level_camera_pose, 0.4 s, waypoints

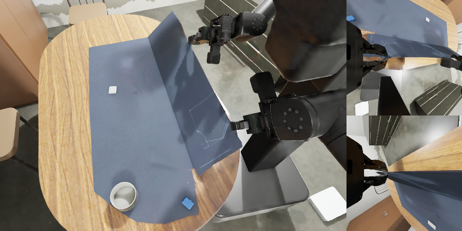R 94 578 852, -42 66 62, -91 -33 -26, 9. L 225 583 370, -18 87 46, 96 6 27, 9. Camera 749, 0 82 58, 100 -1 0
R523644463458566562409467474009 L556646342482587546596506527009

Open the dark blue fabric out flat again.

R531659465462572558407473474000 L564658345480586547596507527000
